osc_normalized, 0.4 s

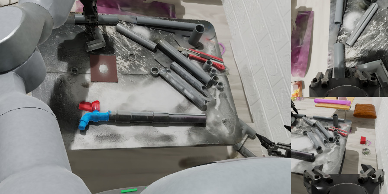R 290 -343 105, 77 20 -60, 23 -97 -2, 97. L 715 94 18, 18 -30 -94, -98 -4 -17, 41. Camera -6 209 841, 46 -25 -85, -12 -97 22

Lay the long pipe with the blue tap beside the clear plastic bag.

[0.000, 0.000, 0.000, 0.000, 0.000, 0.000, -1.00, -0.015, -0.001, 0.075, 0.000, 0.002, 0.001, 0.14]
